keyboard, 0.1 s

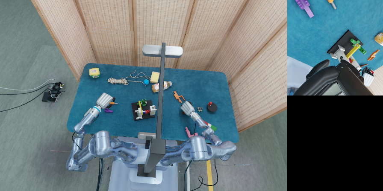R 388 1256 554, 15 98 16, -72 0 70, 31, tips -32 98 113, -52 121 134, -52 87 95, -55 85 65, -70 83 53. L -212 1108 527, 54 84 5, 51 -37 78, 22, tips 20 101 113, 44 115 137, 38 76 82, 48 74 63, 62 70 51. Camera 1297, 2 88 47, 100 -2 0

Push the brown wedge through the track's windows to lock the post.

R> d1 f3 w1 x3 L> z6
